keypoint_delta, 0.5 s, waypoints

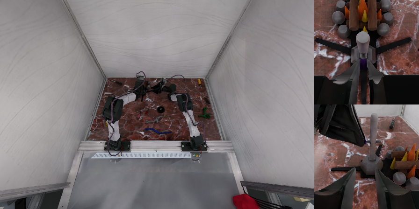R -35 866 691, -98 -17 8, 8 0 100, 29. L -134 862 687, 5 51 86, 100 -1 -5, 10. Camera 964, 1 86 51, 100 -1 0

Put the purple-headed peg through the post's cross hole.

R500500500499499496500499505 L500502498512504497482503498
